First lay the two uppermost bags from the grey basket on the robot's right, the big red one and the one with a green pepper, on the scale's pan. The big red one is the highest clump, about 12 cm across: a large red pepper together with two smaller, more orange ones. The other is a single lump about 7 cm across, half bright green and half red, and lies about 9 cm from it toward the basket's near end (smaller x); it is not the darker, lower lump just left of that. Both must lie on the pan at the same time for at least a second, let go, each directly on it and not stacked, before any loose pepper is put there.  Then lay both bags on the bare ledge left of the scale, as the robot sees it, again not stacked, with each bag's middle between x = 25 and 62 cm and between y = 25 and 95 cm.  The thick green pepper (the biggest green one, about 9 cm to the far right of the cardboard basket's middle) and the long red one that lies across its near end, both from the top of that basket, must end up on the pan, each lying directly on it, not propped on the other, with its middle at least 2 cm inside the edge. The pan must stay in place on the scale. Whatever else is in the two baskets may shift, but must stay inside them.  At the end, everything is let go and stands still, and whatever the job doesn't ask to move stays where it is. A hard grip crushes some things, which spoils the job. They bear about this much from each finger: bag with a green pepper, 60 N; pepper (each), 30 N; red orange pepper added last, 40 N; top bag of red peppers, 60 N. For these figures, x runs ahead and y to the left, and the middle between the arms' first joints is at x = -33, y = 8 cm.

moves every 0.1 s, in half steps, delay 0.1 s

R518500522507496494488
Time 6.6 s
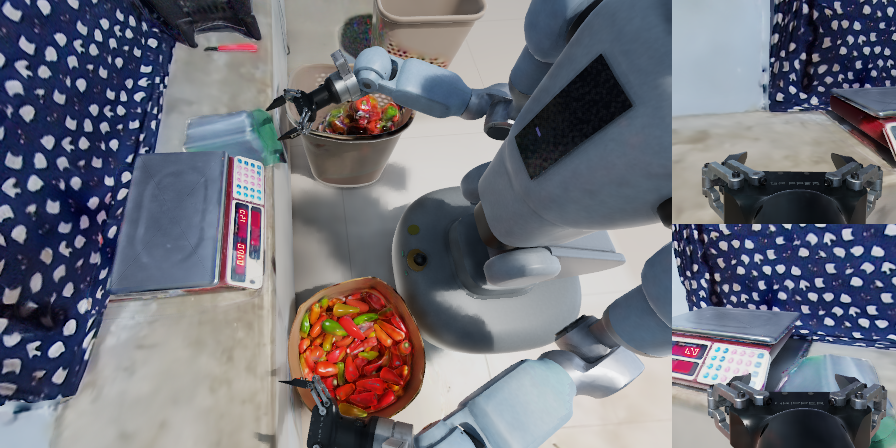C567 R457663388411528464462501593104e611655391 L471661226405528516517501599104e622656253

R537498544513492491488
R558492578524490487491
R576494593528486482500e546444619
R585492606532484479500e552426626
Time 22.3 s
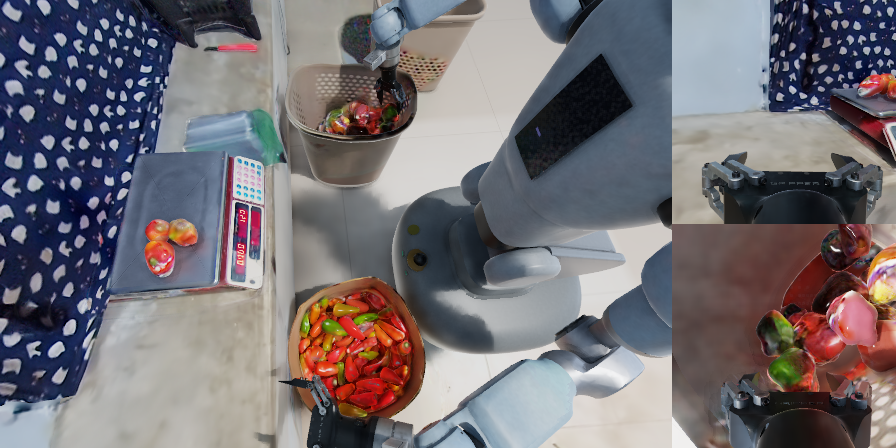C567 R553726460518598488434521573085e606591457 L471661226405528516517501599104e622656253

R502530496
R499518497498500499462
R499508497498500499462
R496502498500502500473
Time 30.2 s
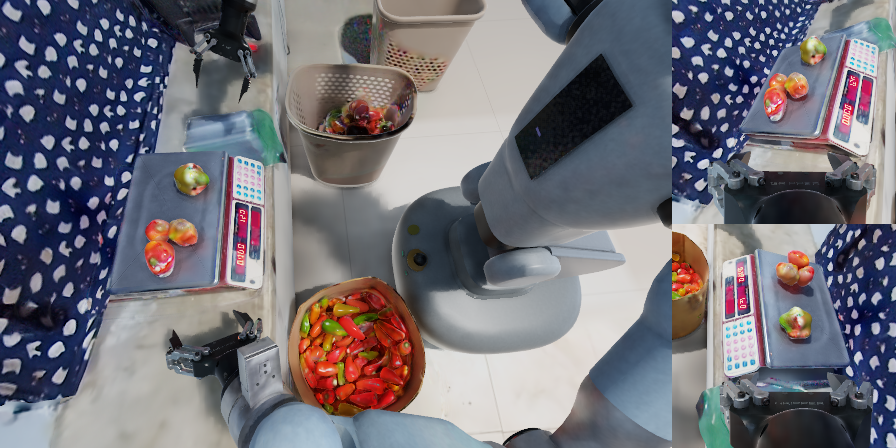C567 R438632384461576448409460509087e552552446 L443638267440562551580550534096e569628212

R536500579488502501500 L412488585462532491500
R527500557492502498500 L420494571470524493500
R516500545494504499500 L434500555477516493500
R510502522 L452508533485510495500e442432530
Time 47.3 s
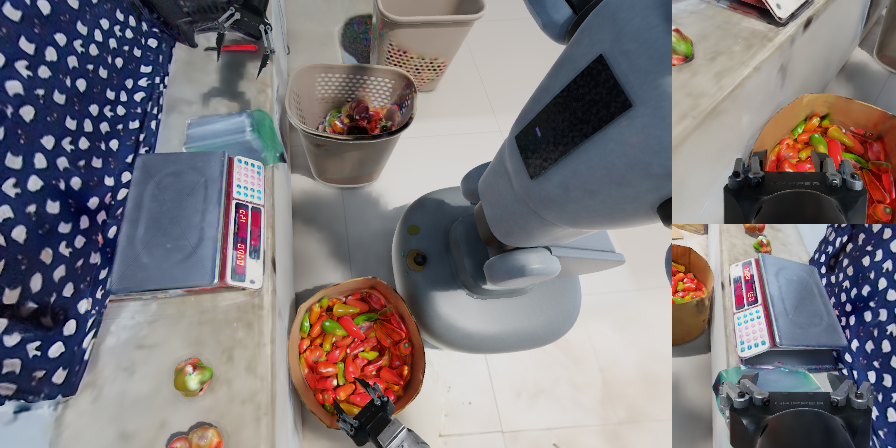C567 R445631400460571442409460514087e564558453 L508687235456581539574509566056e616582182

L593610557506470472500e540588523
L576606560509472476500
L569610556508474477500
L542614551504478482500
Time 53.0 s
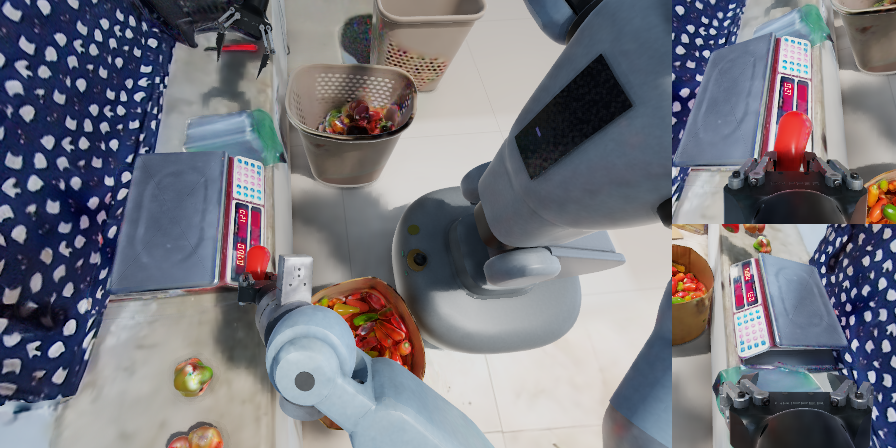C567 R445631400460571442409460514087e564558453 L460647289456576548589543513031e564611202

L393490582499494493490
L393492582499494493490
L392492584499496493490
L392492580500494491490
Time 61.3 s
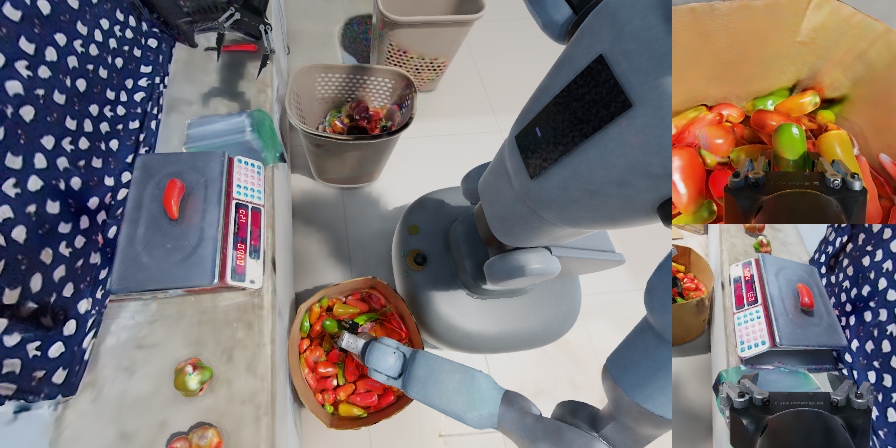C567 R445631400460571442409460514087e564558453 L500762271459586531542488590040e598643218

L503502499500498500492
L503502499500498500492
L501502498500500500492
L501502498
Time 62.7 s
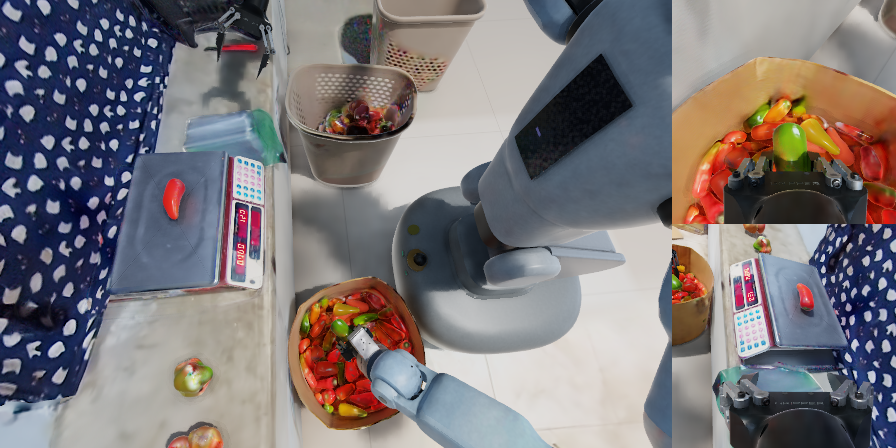C567 R445631400460571442409460514087e564558453 L506732265468589534578504562039e598622197

L481366498487548518490
L473358496492540523490
L471358500496532522490
L469358496500524524490
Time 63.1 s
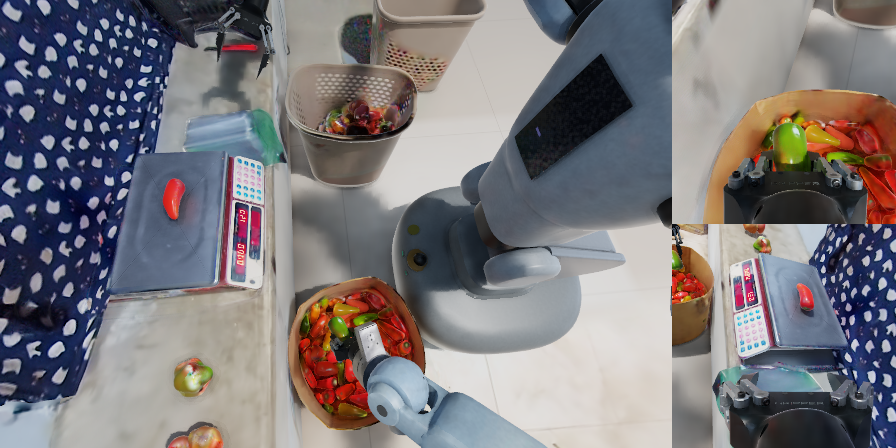C567 R445631400460571442409460514087e564558453 L503707264469588536592519534039e596607188

L463354494503520526490
L460358495502518523490
L456360499502516523490
L440366510503514521490
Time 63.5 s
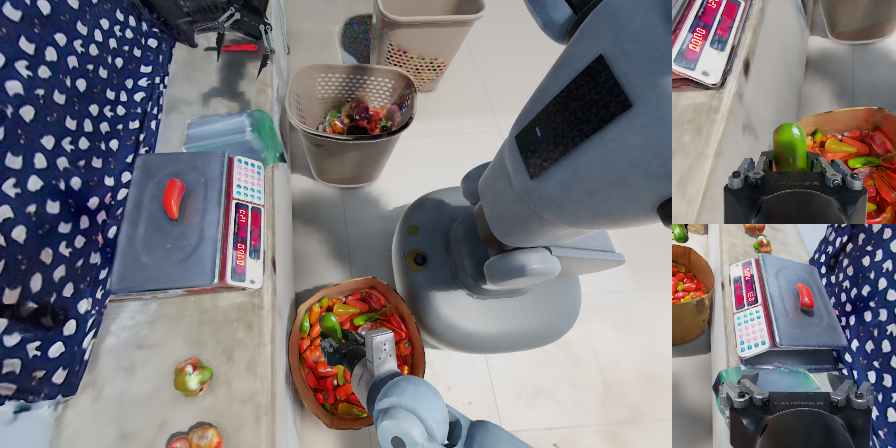C567 R445631400460571442409460514087e564558453 L497679263461582543592533521039e599595184

L427374514502512519490
L405390528501510516490
L391404535501506512490
L380426548502502505490e388564545
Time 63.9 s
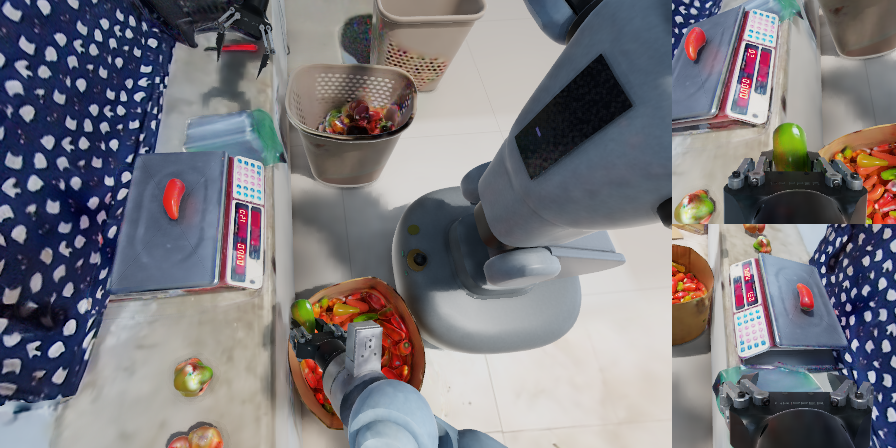C567 R445631400460571442409460514087e564558453 L482656268457577547590542513039e591596185

L373440549e375556559
L373460560503498499490
L372472557500496496490
L374486558499494493490
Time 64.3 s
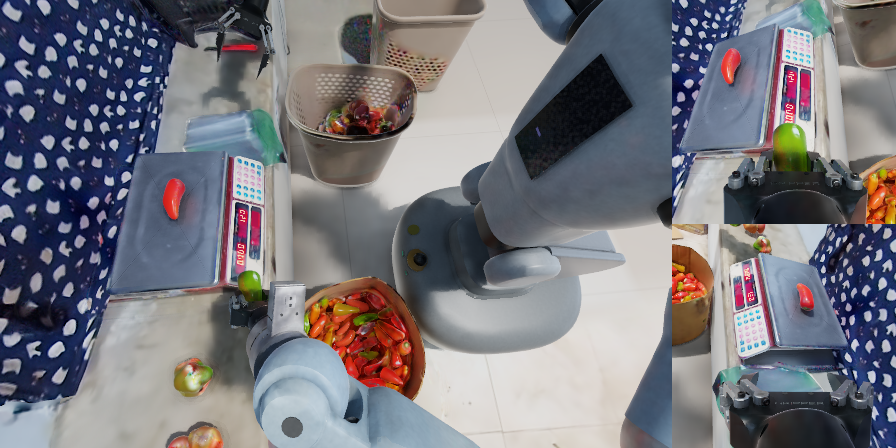C567 R445631400460571442409460514087e564558453 L458647280457577548590542513039e566605198

L372486557499494493490
L374490556500494491490
L374490556500494491490
L391512548499494493490
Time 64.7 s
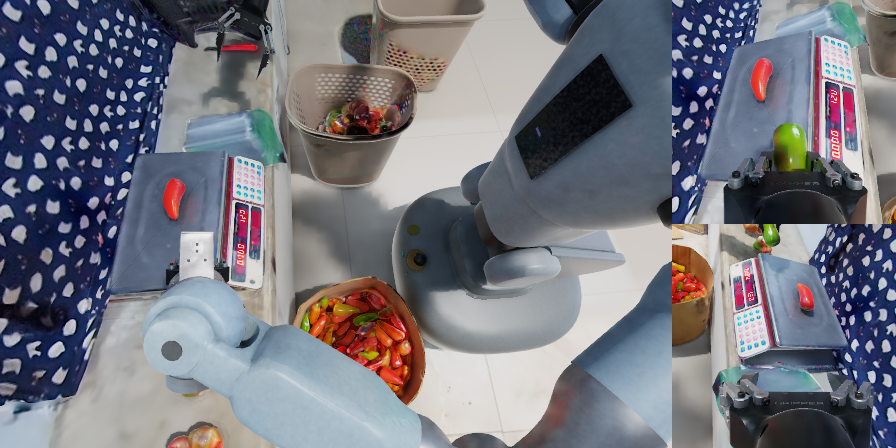C567 R445631400460571442409460514087e564558453 L433645294461579547592537515039e542603217

L407532543498494495490
L440552525497496496490
L464554516
L477546507e493516534
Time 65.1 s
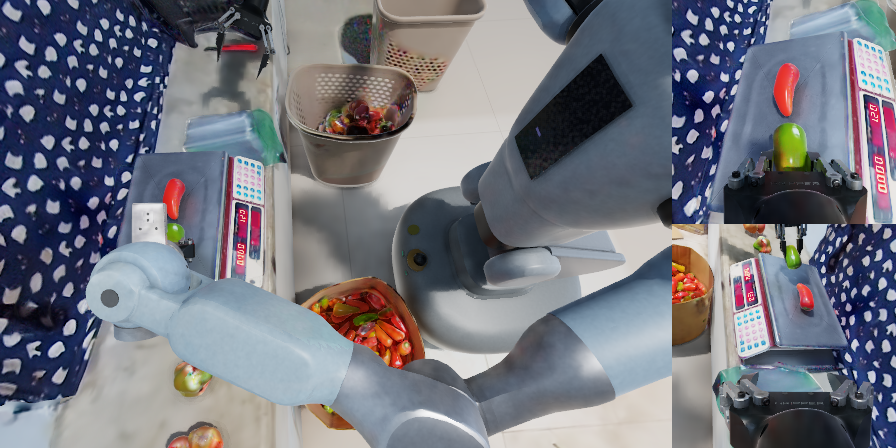C567 R445631400460571442409460514087e564558453 L418652303462581545593534517039e529600235

L485536508e494514528
L490514507
L494502499
L496498498
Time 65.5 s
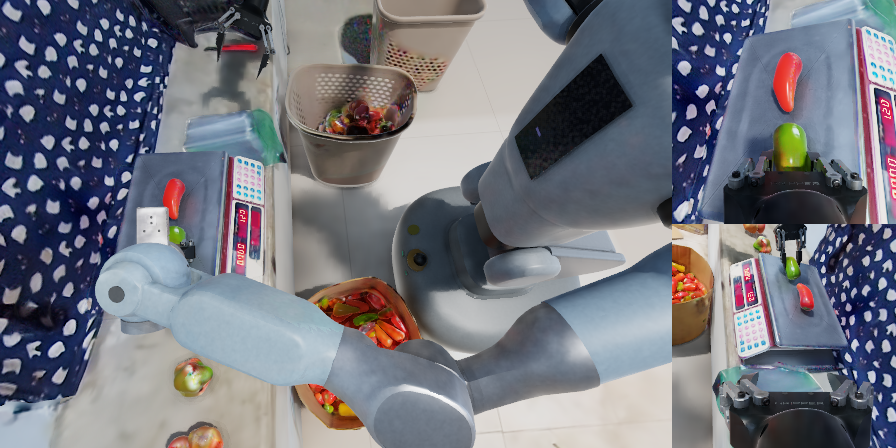C567 R445631400460571442409460514087e564558453 L415658305463581545593533517039e528602240

L496498498
L496498498
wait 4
L500498500500500500526
L500496500500500500526
L500496500500500500520
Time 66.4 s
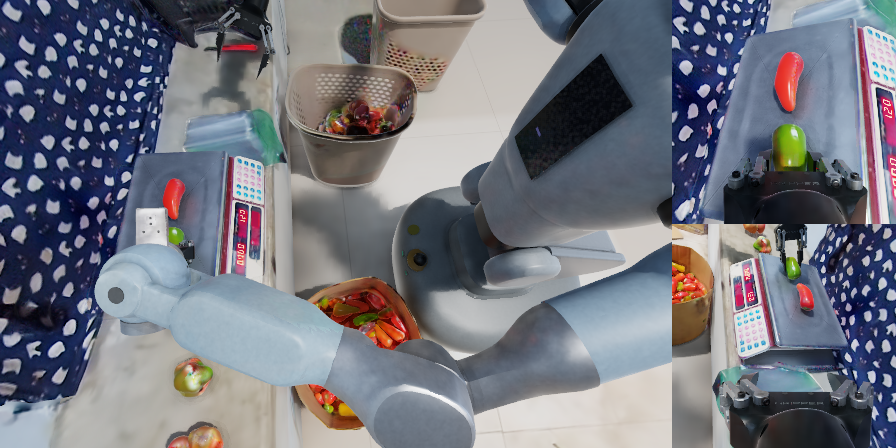C567 R445631400460571442409460514087e564558453 L415658304462581545593534517051e528602240

L501496498500500500506
L514474484
L524450472
L532424460
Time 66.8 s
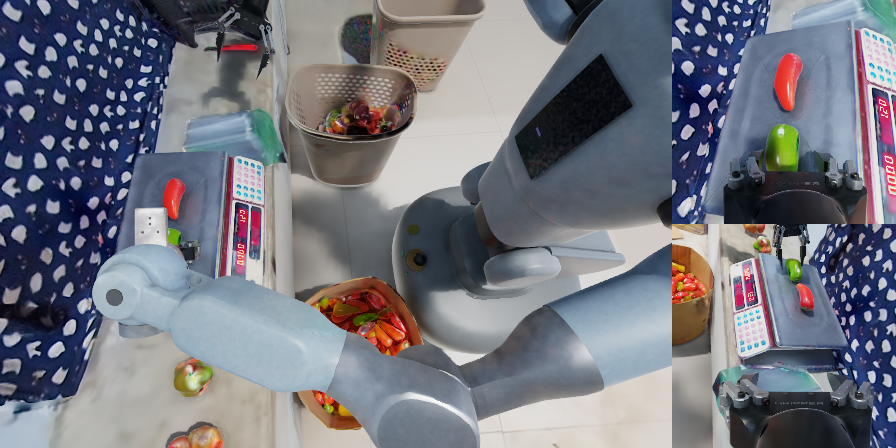C567 R445631400460571442409460514087e564558453 L417655302462581544593533517064e529601237

L540410457
L537412458
L534422465
L526444477
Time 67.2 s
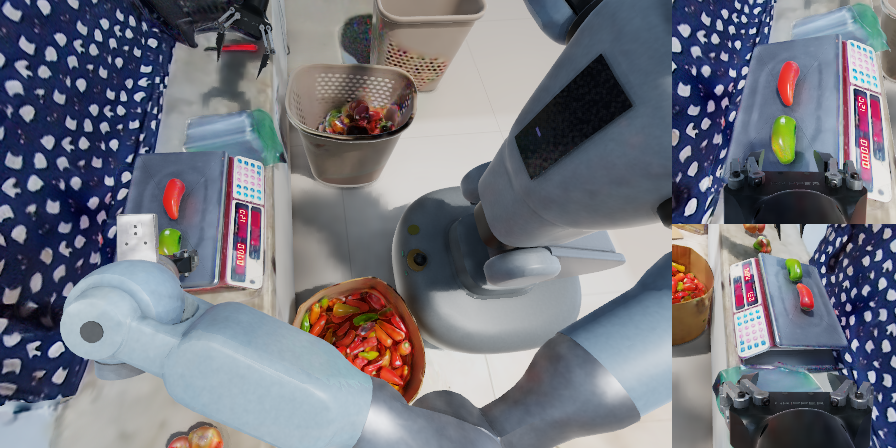C567 R445631400460571442409460514087e564558453 L424638293462581544593533518064e533597225

L519460482
L512482493
L504492497
hold
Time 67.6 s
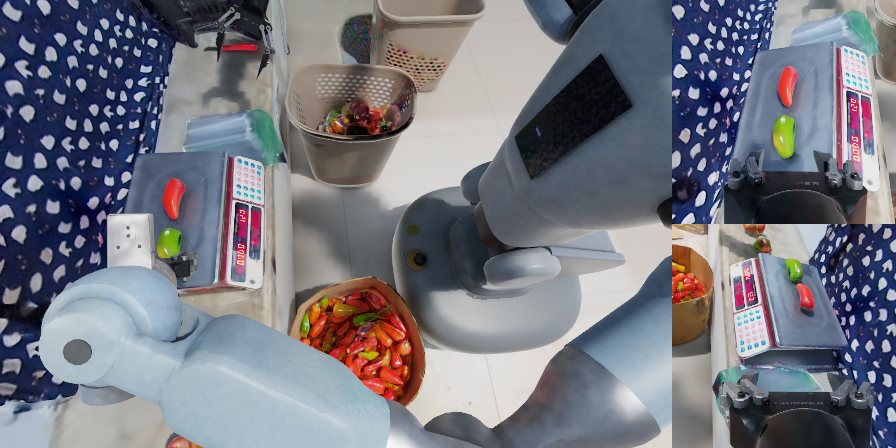C567 R445631400460571442409460514087e564558453 L427631290462581545592534517064e535594221

hold
hold
hold
hold
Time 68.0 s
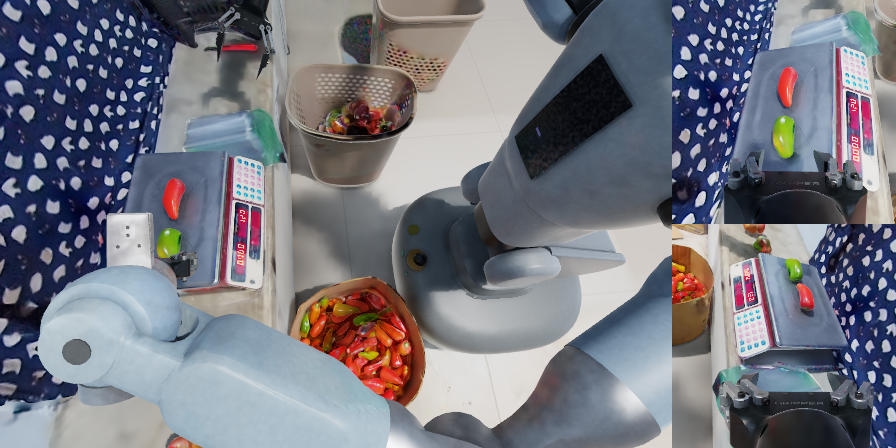C567 R445631400460571442409460514087e564558453 L427631290462581545592534517064e535594221

hold
hold
hold
hold
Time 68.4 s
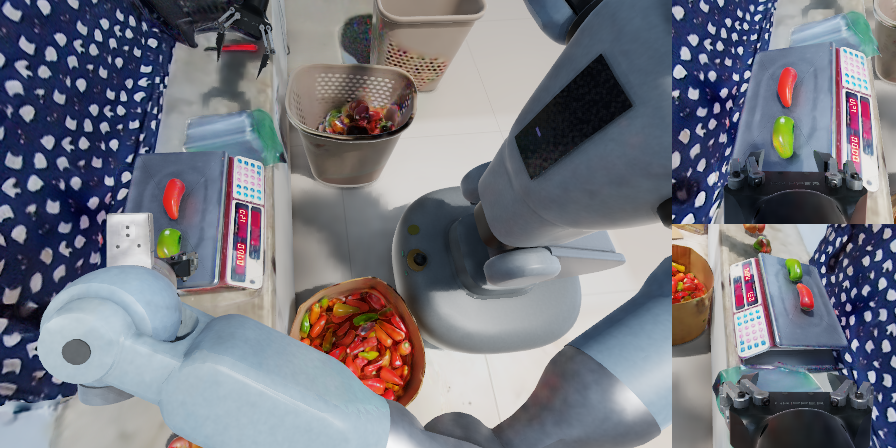C567 R445631400460571442409460514087e564558453 L427631290462581545593534517064e535594221

hold
hold
hold
hold
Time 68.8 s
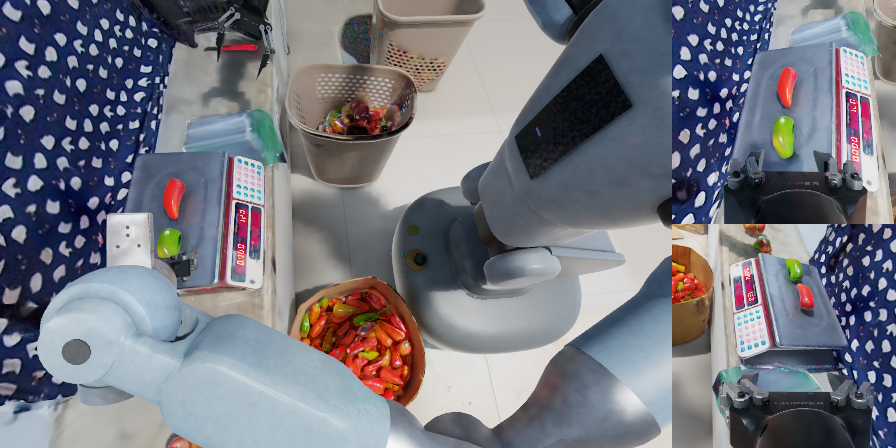C567 R445631400460571442409460514087e564558453 L427631290462581545593534517064e535594221

done
